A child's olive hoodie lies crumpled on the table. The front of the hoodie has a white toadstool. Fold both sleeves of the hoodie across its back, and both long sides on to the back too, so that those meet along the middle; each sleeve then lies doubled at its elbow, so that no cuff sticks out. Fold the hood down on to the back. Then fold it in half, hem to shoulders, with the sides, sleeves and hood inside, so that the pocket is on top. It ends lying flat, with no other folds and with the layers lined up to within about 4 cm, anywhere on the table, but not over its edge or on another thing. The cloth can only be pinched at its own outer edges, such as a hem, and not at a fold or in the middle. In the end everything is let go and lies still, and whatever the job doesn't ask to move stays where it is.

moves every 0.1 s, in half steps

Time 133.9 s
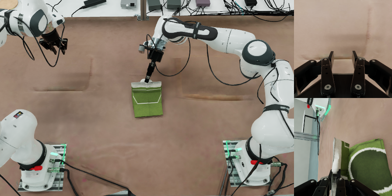C563 R501755403467550420502585552012e619691392 L386731434500600500600500499042e375616325

R485490526498500513490e475502495
R487478520499500512490e483492496
R487470515499500512490
R491468513502500511490
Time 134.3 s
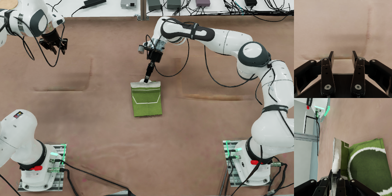C563 R500757404467549419502586551012e616693391 L386731434500600500600500499042e375616325

R493466514502500511531
R496466517502500511531
R513436531509500508531
R529406543513500506520
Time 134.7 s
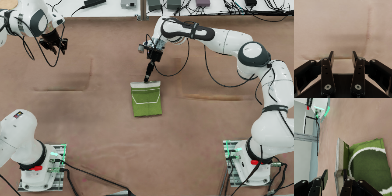C563 R501755405466549420502585552039e616692391 L386731434500600500600500499042e375616325

R528410541513498506507
R523422530510498507500
R512446515506500506500
R502464504503500507500
